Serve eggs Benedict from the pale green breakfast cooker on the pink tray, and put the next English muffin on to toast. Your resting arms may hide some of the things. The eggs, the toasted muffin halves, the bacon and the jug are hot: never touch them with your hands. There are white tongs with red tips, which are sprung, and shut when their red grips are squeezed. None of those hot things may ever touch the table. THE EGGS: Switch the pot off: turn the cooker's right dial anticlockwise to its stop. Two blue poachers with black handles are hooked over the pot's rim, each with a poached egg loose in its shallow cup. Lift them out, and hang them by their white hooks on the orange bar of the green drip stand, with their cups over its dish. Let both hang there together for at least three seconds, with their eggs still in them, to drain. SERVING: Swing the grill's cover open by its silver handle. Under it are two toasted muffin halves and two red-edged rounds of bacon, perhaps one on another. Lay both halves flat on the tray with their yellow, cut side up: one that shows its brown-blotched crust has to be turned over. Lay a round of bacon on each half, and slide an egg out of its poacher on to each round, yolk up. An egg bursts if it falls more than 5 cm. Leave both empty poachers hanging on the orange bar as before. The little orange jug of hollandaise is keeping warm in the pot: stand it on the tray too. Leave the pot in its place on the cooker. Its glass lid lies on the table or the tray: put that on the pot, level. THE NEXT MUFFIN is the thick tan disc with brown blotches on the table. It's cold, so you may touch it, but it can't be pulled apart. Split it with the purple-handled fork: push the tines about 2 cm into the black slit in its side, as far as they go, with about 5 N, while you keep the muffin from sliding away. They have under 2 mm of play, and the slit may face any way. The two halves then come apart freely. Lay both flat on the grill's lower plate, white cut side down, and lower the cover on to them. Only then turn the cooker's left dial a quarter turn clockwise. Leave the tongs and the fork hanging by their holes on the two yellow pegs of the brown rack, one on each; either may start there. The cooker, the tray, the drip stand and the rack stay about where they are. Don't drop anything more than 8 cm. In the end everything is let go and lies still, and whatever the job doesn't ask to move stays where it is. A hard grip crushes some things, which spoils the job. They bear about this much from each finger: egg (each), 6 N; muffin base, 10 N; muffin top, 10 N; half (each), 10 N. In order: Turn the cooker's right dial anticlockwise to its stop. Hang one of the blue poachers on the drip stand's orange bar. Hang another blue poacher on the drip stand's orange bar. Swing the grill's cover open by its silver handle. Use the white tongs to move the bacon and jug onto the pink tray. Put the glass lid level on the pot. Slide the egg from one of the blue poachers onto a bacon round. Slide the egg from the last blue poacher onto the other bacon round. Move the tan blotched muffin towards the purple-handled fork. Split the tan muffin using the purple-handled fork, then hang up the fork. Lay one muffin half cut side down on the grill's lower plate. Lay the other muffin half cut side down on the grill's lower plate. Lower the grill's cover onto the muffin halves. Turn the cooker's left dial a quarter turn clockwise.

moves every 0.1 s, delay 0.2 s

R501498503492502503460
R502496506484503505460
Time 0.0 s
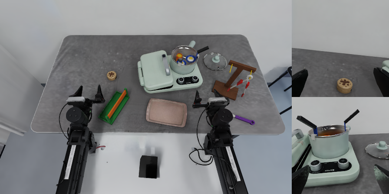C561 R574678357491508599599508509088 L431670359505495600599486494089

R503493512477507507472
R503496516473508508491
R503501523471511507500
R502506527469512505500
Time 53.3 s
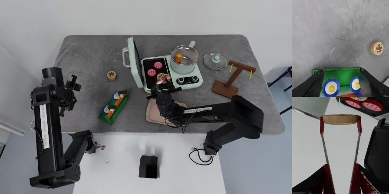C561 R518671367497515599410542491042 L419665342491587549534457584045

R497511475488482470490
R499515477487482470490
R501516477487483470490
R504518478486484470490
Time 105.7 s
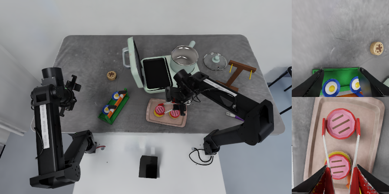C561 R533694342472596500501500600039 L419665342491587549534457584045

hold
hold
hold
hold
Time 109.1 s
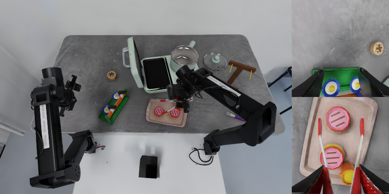C561 R540688345480598504490494599046 L419665342491587549534457584045

R552488517513477478500
R552491518513477478500
R552493519513477478500
R551497519513477477500
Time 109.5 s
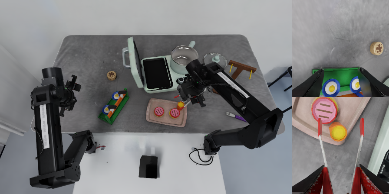C561 R557683351499599515465485593046 L419665342491587549534457584045

R550498520513476477500
R549500521513477478500
R548502522513477478500
R546504522512478479500
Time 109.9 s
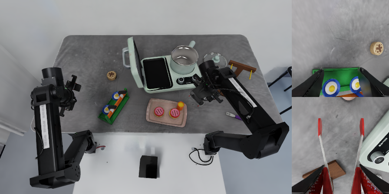C561 R575682357517593533438484577046 L419665342491587549534457584045

R544505522512478479500
R539507522511480481500
R534508522511482484500
R525504523508488489500
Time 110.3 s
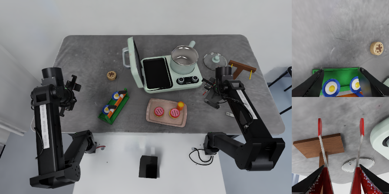C561 R593685363527582550418493557046 L419665342491587549534457584045

R518500524505492492500
R510498516503496495500
R505497507502499497500
R502497502
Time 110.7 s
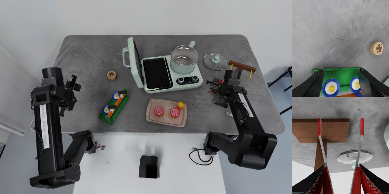C561 R601688370528575560410499544046 L419665342491587549534457584045

R502497501
R502498501
R502498501
R502498501
R502499500
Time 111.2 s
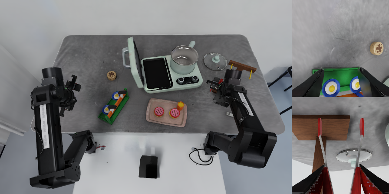C561 R602688371528574561410499543046 L419665342491587549534457584045

hold
hold
hold
hold
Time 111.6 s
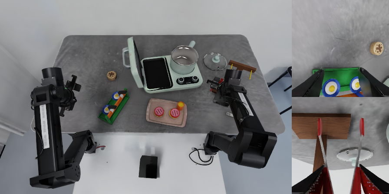C561 R602687371529574561410500544046 L419665342491587549534457584045

R502500504
R504500507501501500500
R505499510
R505499511
R505499512
R505499511
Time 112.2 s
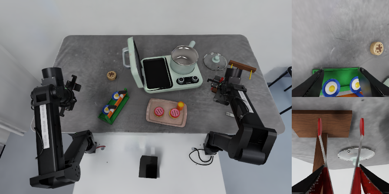C561 R603687373530573561410500545046 L419665342491587549534457584045

R504499511
R504499511
R501500507
R500501503
